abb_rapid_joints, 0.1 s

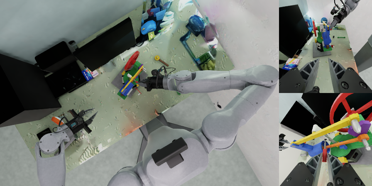R joints -40 -13 0 -130 112 2 -7, 332 -44 199, 47 73 -49, 28 -65 -70, 9. L joints 11 6 9 -108 -54 -2 -59, 313 232 248, 17 -80 -58, -98 -21 1, 22. Camera 247 5 1154, 4 -2 -100, -50 -87 0
T_ROB_R: MoveAbsJ [-39.6,-13.4,-0.4,-130.2,111.7,1.6,-7.3], vmax, fine, tool0;
T_ROB_R: g_MoveTo 8.8;
T_ROB_L: MoveAbsJ [11.2,5.5,8.9,-108.4,-53.6,-2.4,-58.8], vmax, fine, tool0;
T_ROB_L: g_MoveTo 21.6;

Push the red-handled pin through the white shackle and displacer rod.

T_ROB_R: MoveAbsJ [-39.3,-14.2,-0.2,-129.6,112.1,1.8,-7.5], vmax, fine, tool0;
T_ROB_R: g_MoveTo 0.0;
T_ROB_L: g_MoveTo 22.0;
